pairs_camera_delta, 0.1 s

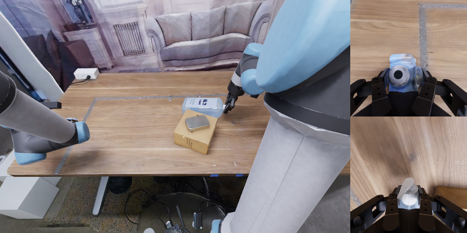R 245 -41 781, -13 65 75, -29 70 -65, 28. L -518 38 806, 0 13 99, 100 -3 0, 57. Camera 633, -2 -68 -73

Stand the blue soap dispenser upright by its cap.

R: position x=-2 y=-40 z=-40 rotation rx=-3.5 ry=+10.1 rz=-9.2 grip=-28 | L: position x=+0 y=+0 z=+0 rotation rx=+0.1 ry=+0.0 rz=+0.1 grip=-40
